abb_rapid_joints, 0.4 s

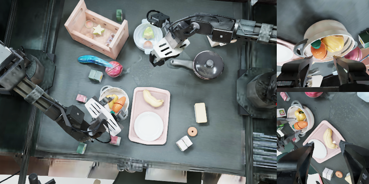R joints -17 2 16 27 53 22, 40 -34 173, -25 43 -87, 57 -66 -49, 46. L joints -36 17 22 42 65 76, -98 95 67, 55 -28 -79, 65 73 19, 45. Camera -229 14 939, 21 1 -98, 8 -100 1
T_ROB_R: MoveAbsJ [-16.9,1.6,15.6,27.2,52.9,21.8], vmax, fine, tool0;
T_ROB_R: g_MoveTo 45.8;
T_ROB_L: MoveAbsJ [-35.8,17.2,22.1,41.8,64.6,75.6], vmax, fine, tool0;
T_ROB_L: g_MoveTo 44.8;

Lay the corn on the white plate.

T_ROB_R: g_MoveTo 46.4;
T_ROB_L: MoveAbsJ [-40.6,15.5,14.7,35.8,76.5,73.5], vmax, fine, tool0;
T_ROB_L: g_MoveTo 42.7;
